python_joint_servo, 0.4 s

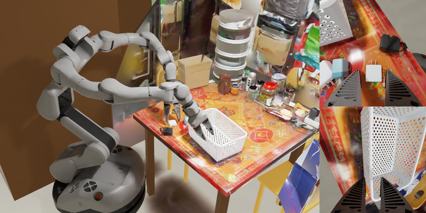R joints 33 -18 -80 -47 -23 16 60, 781 -66 137, 46 17 -87, 58 69 44, 42. L joints -23 59 80 -111 -61 68 -21, 517 141 27, 18 -29 -94, -86 -51 0, 70. Camera 987 -1404 1236, -28 78 -56, 94 34 0
right.servo_j([0.573, -0.317, -1.399, -0.812, -0.402, 0.275, 1.051])
right.gripper.move(0.042)
left.servo_j([-0.408, 1.023, 1.392, -1.939, -1.062, 1.190, -0.363])
left.gripper.move(0.070)

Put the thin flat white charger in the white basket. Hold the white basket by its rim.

right.servo_j([0.571, -0.314, -1.400, -0.805, -0.406, 0.281, 1.051])
right.gripper.move(0.043)
left.servo_j([-0.405, 1.021, 1.393, -1.939, -1.061, 1.189, -0.365])
left.gripper.move(0.069)
